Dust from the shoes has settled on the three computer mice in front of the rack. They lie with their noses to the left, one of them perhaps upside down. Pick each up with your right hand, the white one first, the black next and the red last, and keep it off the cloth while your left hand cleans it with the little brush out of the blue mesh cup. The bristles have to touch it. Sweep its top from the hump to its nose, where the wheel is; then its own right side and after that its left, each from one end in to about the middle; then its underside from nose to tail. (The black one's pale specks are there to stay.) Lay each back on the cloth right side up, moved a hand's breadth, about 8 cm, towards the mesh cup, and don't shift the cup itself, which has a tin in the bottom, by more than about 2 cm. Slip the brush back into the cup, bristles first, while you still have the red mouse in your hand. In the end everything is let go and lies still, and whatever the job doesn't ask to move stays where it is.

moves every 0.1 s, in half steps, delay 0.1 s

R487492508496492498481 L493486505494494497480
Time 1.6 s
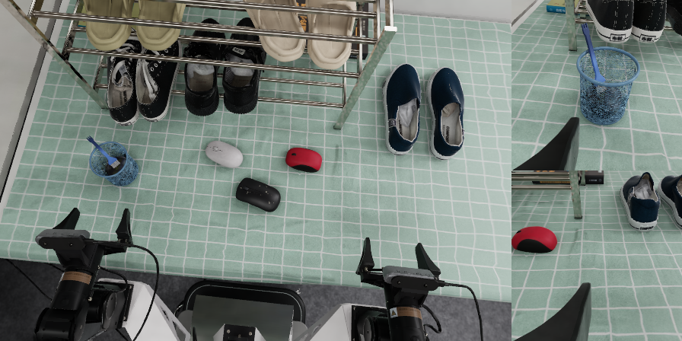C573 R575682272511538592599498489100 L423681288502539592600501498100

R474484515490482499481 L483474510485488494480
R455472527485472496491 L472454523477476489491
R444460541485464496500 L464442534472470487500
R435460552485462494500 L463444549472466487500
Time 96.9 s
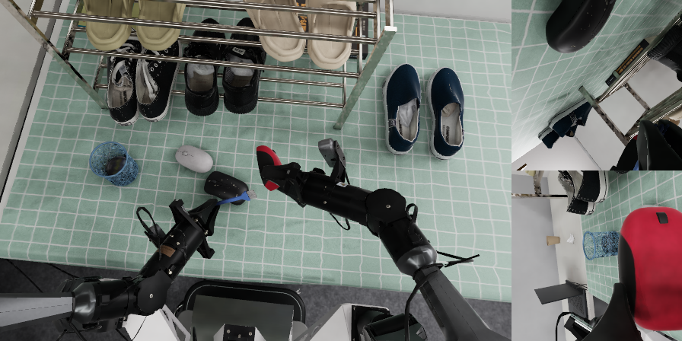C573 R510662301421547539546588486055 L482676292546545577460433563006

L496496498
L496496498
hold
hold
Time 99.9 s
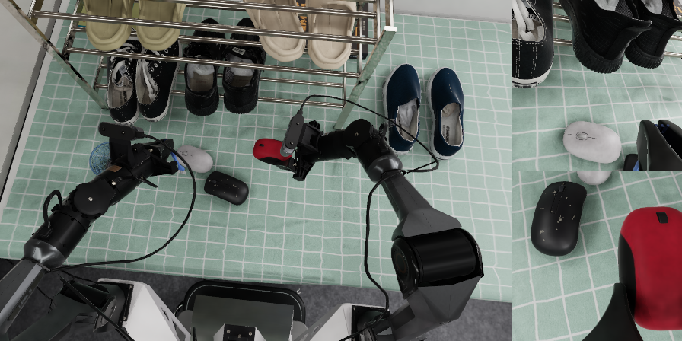C573 R520694324441579515529504596055 L456667323541559570591475468006

R510508503497498494490 L432466524499524524496
R506500499 L430468522497524525496
R504498500 L451478514498518516496
R504498500 L449480508498516514496
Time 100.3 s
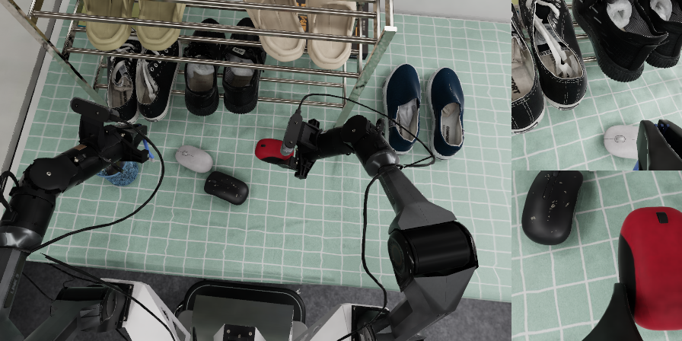C573 R521695325443581514527503596055 L445661327540563566590487458006

R504498498 L440478507498518514496
R504498500 L426470508498520518496
L446478506498516514496
L452512505495516511496
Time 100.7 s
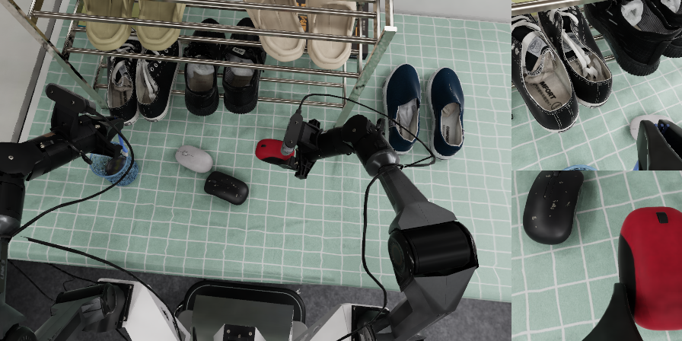C573 R521695325443581513528504596055 L435657328539567564587497450006

L451542508495516509496
L459544509497514506496
L479554510498508502496
L497570508
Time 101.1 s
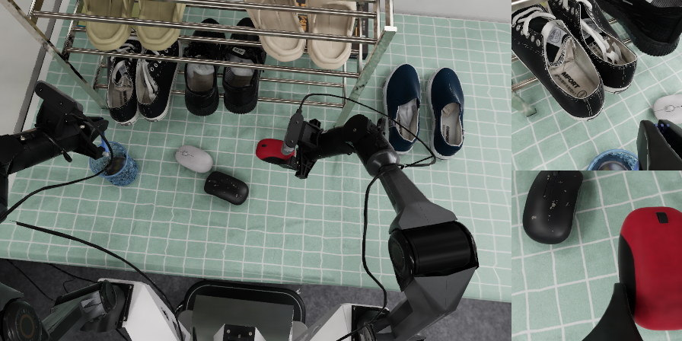C573 R522695325443581513528504596055 L426663329539570560582504443006

L503578508497500494496
L501564510499498494496
L503552510499498494496
L503542508
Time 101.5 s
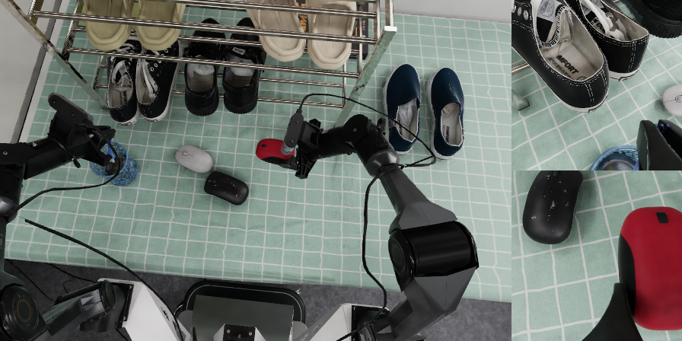C573 R522695325443581513528504596055 L426673329539571559582503442006

L505538506
L504534504
L504528504
L504524504
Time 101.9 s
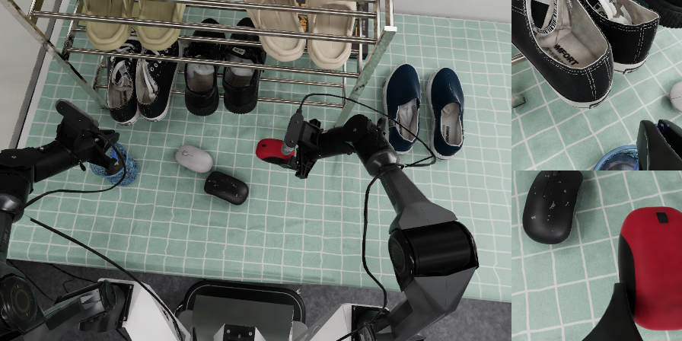C573 R522695325443581513528504596055 L426680329538570560582504443006

L504516504499498494496
L504516504497498494496
L504518504497498494496
L504520502497498494496
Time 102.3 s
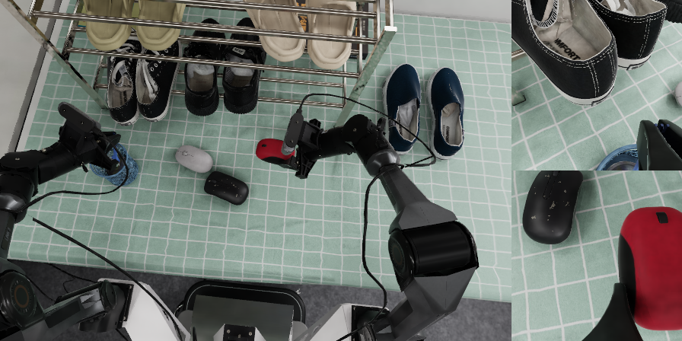C573 R522695325443581513528504596055 L426682330538570560582504443006

L504518502497498494496
L504512502497498494496
L504508502497498494496
L504506502497500494526
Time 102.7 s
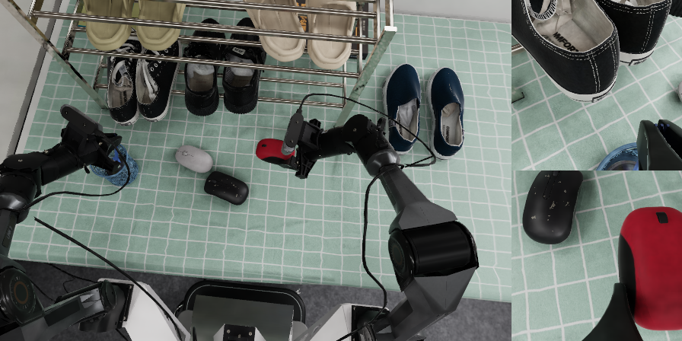C573 R522695325443581513528504596055 L426684330538571560582504443006

L504504502497500494526
L506504501497498492517
L504504502497498492500
L504502502497500494500
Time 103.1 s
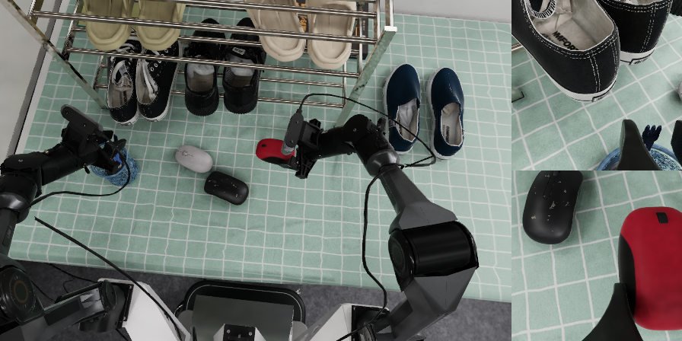C573 R522695325443581513528504596055 L426684330538571560582504444030

L504502502
hold
hold
L500496502
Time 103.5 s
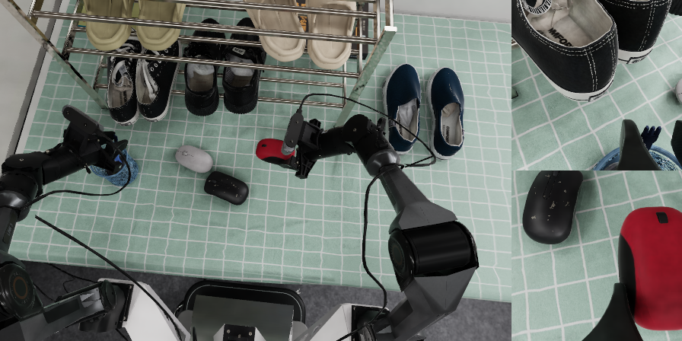C573 R522695325443581513528504596055 L426685330539571559582502443030

L500496502
L498496502
hold
hold
hold
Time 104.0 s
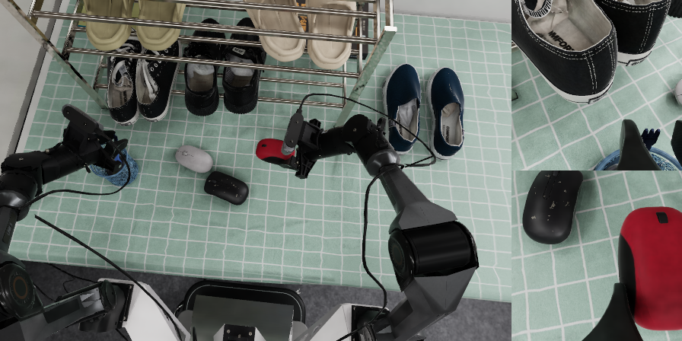C573 R522695325443581513528504596055 L427684330540570559582502443030

hold
L490480487502500500500
L479460476
R500512500 L467448459
R500522500502500500490 L460442448502500504500
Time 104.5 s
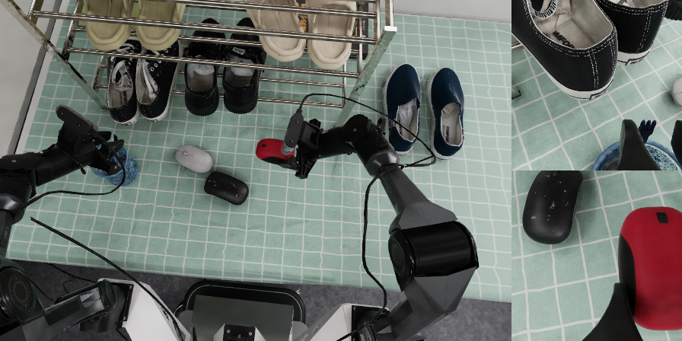C573 R522695325443581513528504596055 L425681328540570559582501443030

R500532500 L457444441500498504500
R500530500 L469460455
R498540502 L461472458499496508500
R498550504 L445480456499494512500
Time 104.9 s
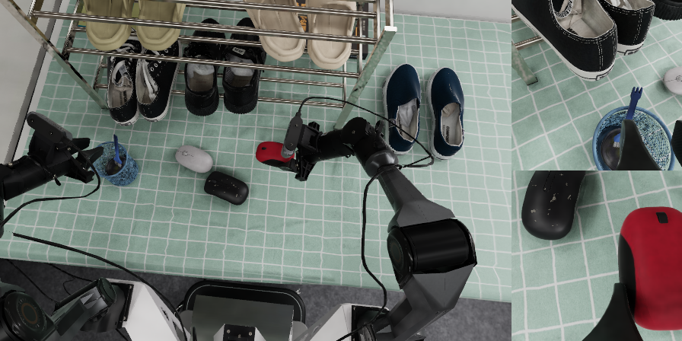C573 R522698324443581513527504596055 L418673320539570560583501445030

R498560504 L430480452500492516500
R498550502 L447484462500494514500
R498540502 L453480461502494514500
R498532500 L455478459502494514500
